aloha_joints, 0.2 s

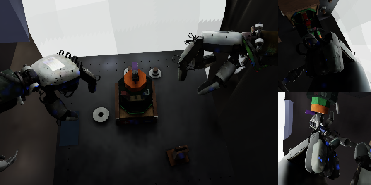R joints -16 -71 106 -74 71 54, 441 -111 222, -72 70 -4, -68 -71 -17, 34, tips 40 101 67, 43 41 73, 23 74 2, 36 73 -13, 47 71 -29. L joints 19 -51 81 81 -38 -31, 467 153 151, -36 -61 -70, 82 -57 8, 63, tips 33 -117 79, 30 -27 83, 25 -73 17, 41 -70 5, 56 -67 -8. Camera 160 47 690, 50 -6 -86, -13 -99 0
[0.331, -0.898, 1.405, 1.416, -0.663, -0.544, 0.67, 0.033, -0.117, 0.079, 0.030, -0.027, 0.083, 0.025, -0.073, 0.017, 0.041, -0.070, 0.005, 0.056, -0.067, -0.008, -0.286, -1.248, 1.855, -1.292, 1.235, 0.945, 0.35, 0.040, 0.101, 0.067, 0.043, 0.041, 0.073, 0.023, 0.074, 0.002, 0.036, 0.073, -0.013, 0.047, 0.071, -0.029]

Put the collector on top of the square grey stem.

[0.430, -0.962, 1.434, 1.271, -0.614, -0.456, 0.73, 0.033, -0.117, 0.079, 0.031, -0.028, 0.082, 0.025, -0.073, 0.017, 0.041, -0.070, 0.005, 0.056, -0.067, -0.008, -0.286, -1.248, 1.855, -1.292, 1.235, 0.945, 0.42, 0.040, 0.100, 0.067, 0.043, 0.041, 0.073, 0.023, 0.074, 0.002, 0.036, 0.073, -0.013, 0.047, 0.071, -0.029]
